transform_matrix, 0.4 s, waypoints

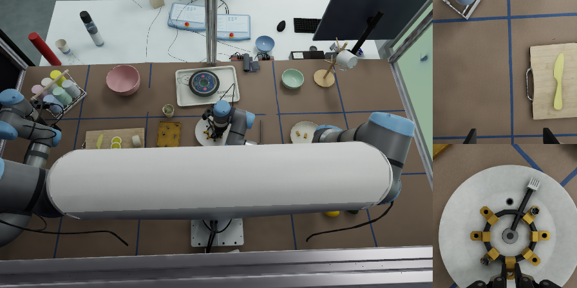R 444 -36 63, 0 0 -100, 73 -69 0, 14. L 390 809 215, -13 2 -99, -4 -100 -2, 88. Camera -165 23 1438, 37 -2 -93, -4 -100 1
right matrix: 0.688 0.726 0.004 0.444 0.726 -0.688 0.001 -0.036 0.004 0.002 -1.000 0.063; gripper: 0.014
left matrix: 0.991 -0.044 -0.126 0.390 -0.042 -0.999 0.021 0.809 -0.127 -0.015 -0.992 0.215; gripper: 0.088

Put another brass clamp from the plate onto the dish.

right matrix: 0.688 0.725 0.003 0.444 0.725 -0.688 0.000 -0.038 0.002 0.002 -1.000 0.055; gripper: 0.000
